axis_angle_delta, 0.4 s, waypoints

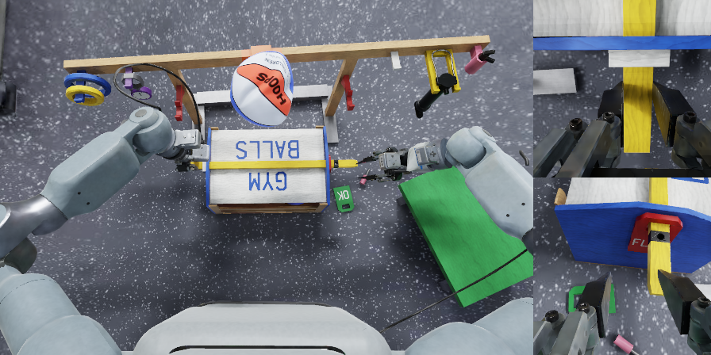R 421 -275 201, 2 67 -74, 98 13 15, 40. L 447 209 169, 0 -16 -99, -100 -2 0, 22. Camera 155 -8 1213, 24 1 -97, 0 -100 -1

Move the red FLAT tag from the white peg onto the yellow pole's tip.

right position: -4.1 -1.7 0.0; rotation: -0.68 -0.51 0.53 21.7; gripper: 4.0
left rotation: 0.51 -0.51 -0.69 0.1; gripper: 0.8
